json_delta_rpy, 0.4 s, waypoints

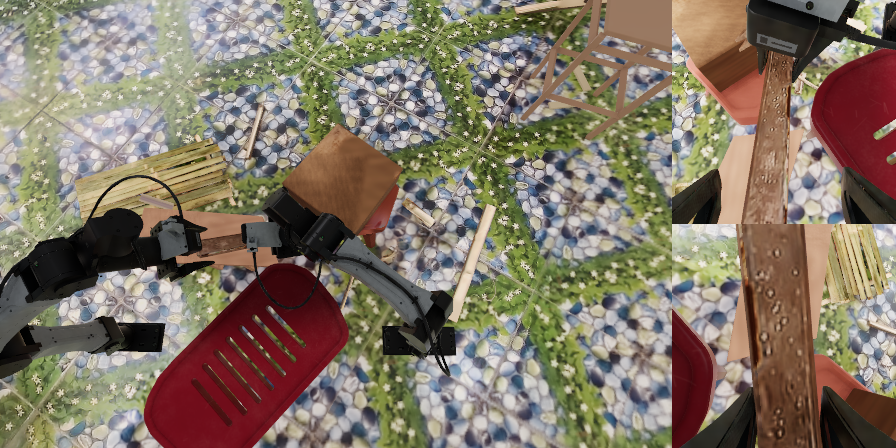R 248 -31 415, 15 56 -81, 96 12 26, 39. L 202 98 499, 25 -67 -70, -95 -30 -6, 72. Camera 57 -181 1199, 27 0 -96, 1 -100 0

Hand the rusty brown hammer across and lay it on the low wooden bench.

{"right": {"position": {"x": -5.4, "y": -1.7, "z": 34.0}, "rotation": {"roll": 4.4, "pitch": -3.0, "yaw": 1.5}, "grip": 0.00}, "left": {"position": {"x": -1.8, "y": -2.2, "z": 4.1}, "rotation": {"roll": -0.7, "pitch": -0.3, "yaw": -0.6}}}
